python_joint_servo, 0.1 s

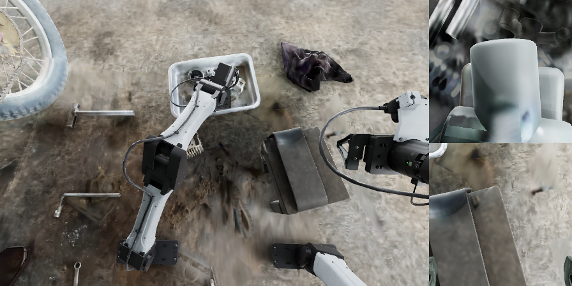R joints -12 77 98 -83 -6 -11, 277 -295 324, 48 1 -87, 0 -100 -1, 98. L joints -25 152 135 -50 -12 -24, 556 36 23, 43 4 -90, 3 -100 -3, 66. Camera 157 3 726, 30 5 -95, 1 -100 -5
right.servo_j([-0.215, 1.338, 1.718, -1.453, -0.110, -0.186])
right.gripper.move(0.098)
left.servo_j([-0.434, 2.647, 2.350, -0.878, -0.217, -0.416])
left.gripper.move(0.066)

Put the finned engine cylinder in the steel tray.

left.servo_j([-0.462, 2.450, 2.226, -0.867, -0.248, -0.423])
left.gripper.move(0.078)
